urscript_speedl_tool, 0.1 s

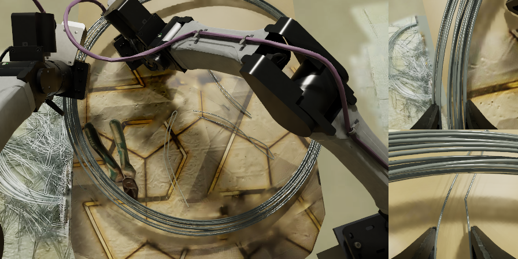R -194 834 491, -42 74 52, 77 -1 63, 27. L -294 782 388, -2 88 47, 98 11 -18, 19. Camera 852, -7 94 33, 100 8 0

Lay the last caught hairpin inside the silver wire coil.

speedl(in_tool([-0.004, 0.004, -0.004, 0.00, -0.03, 0.00]), a=5) # right
rq_move(255) # right
speedl(in_tool([0.000, 0.000, 0.000, 0.00, 0.00, 0.00]), a=5) # left
rq_move(218) # left
